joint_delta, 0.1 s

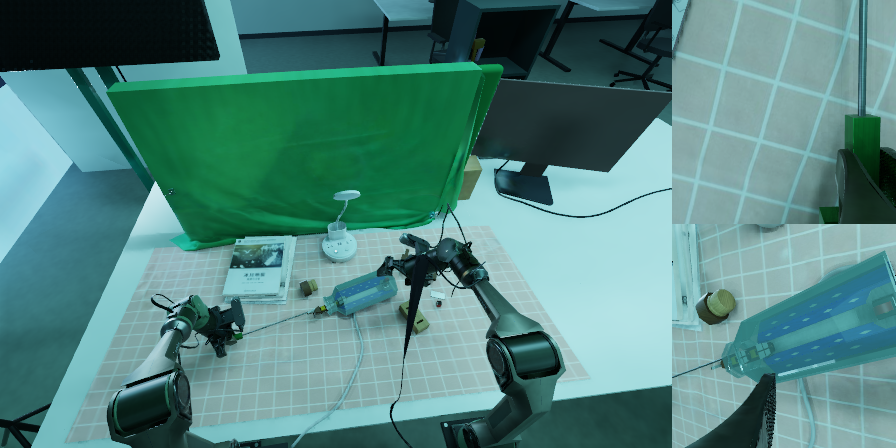R joints 4 100 -79 33 60 -3, 394 -166 165, 25 48 -84, -6 -86 -51, 99. L joints 11 94 -57 -12 56 94, 291 329 62, 5 -19 -98, -95 -31 1, 14. Camera -42 31 916, 66 -4 -75, -8 -100 -2

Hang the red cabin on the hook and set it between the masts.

R500500500500500500501 L483505500491488484486
